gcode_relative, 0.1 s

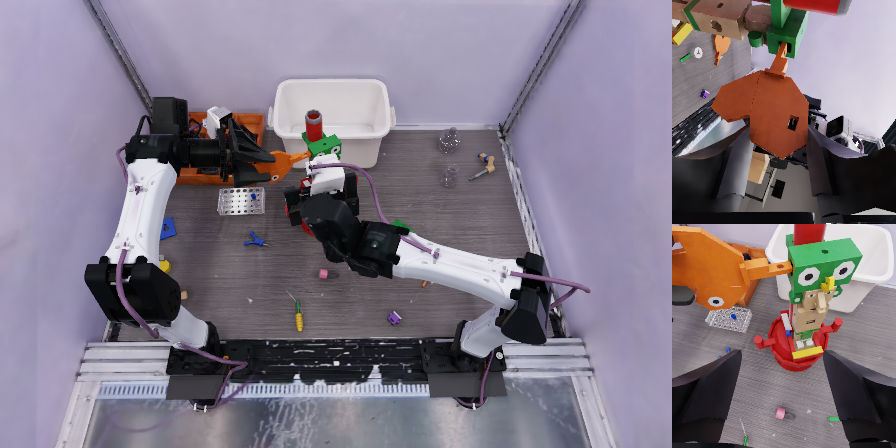R 276 40 307, 94 26 -24, 26 -96 0, 86. L 312 142 357, 24 -93 -30, 15 -27 95, 50. Camera -171 7 968, 49 -1 -87, -1 -100 0

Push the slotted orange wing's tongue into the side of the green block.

T1 G91 G1 X0.0 Y0.0 Z0.0 A0.0 B0.0 C0.0 S86.2
T2 G91 G1 X0.4 Y-1.3 Z0.2 A0.0 B0.0 C0.0 S35.3
